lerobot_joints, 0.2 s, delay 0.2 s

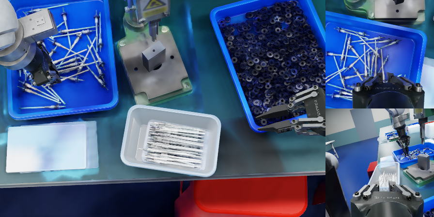R joints -152 -32 66 80 84 30 -69, 373 -196 150, -11 94 -33, 97 3 -24, 22. L joints 138 61 -52 -85 -82 19 27, 506 211 35, 7 -20 -98, -95 -32 0, 12. Camera 125 -11 1015, 30 0 -95, -1 -100 0
{"right_j1.pos": -152.1, "right_j2.pos": -31.8, "right_j3.pos": 66.3, "right_j4.pos": 79.7, "right_j5.pos": 84.4, "right_j6.pos": 29.9, "right_j7.pos": -69.0, "right_grip.pos": 21, "left_j1.pos": 138.4, "left_j2.pos": 60.6, "left_j3.pos": -52.3, "left_j4.pos": -84.7, "left_j5.pos": -82.1, "left_j6.pos": 18.5, "left_j7.pos": 26.6, "left_grip.pos": 11}

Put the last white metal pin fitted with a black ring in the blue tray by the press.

{"right_j1.pos": -152.1, "right_j2.pos": -31.8, "right_j3.pos": 66.3, "right_j4.pos": 79.7, "right_j5.pos": 84.4, "right_j6.pos": 29.9, "right_j7.pos": -69.0, "right_grip.pos": 21, "left_j1.pos": 130.7, "left_j2.pos": 57.5, "left_j3.pos": -50.0, "left_j4.pos": -89.1, "left_j5.pos": -80.3, "left_j6.pos": 19.5, "left_j7.pos": 29.8, "left_grip.pos": 20}
